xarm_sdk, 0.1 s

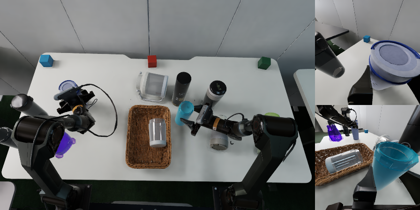R 346 -148 101, 45 82 -35, 88 -48 0, 63. L 417 376 128, 76 50 -42, 55 -83 0, 75. Camera 5 1 923, 42 -2 -91, 1 -100 2
right.set_servo_cartesian([345.9, -148.1, 101.3, 179.7, -69.4, 61.5])
right.set_gripper_position(549)
left.set_servo_cartesian([417.4, 375.9, 127.9, 179.8, -65.0, 33.7])
left.set_gripper_position(648)

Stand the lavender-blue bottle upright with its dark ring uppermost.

right.set_servo_cartesian([347.2, -150.7, 90.8, 179.0, -67.3, 62.2])
right.set_gripper_position(195)
left.set_servo_cartesian([416.5, 373.4, 122.9, 179.6, -63.7, 33.3])
left.set_gripper_position(292)
